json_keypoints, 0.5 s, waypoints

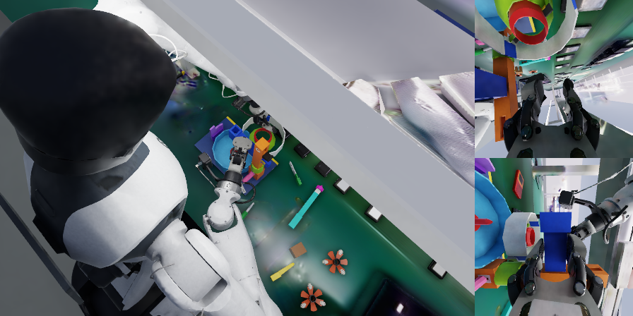R 351 -43 188, 86 50 -1, 1 1 100, 43. L 465 -76 207, 17 -57 -80, 98 2 19, 34. Camera 54 -318 1131, 24 25 -94, 71 -70 0
{"right": {"points": [247.7, -103.2, 189.4, 351.1, -43.0, 156.3, 351.6, -42.5, 219.8]}, "left": {"points": [445.0, -7.6, 303.1, 491.8, -75.9, 212.0, 438.4, -77.1, 201.8]}}

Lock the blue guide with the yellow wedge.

{"right": {"points": [247.8, -103.6, 189.4, 351.2, -43.4, 147.2, 351.5, -42.7, 229.7]}, "left": {"points": [445.1, -7.3, 302.9, 491.6, -75.7, 211.8, 438.8, -77.0, 201.7]}}
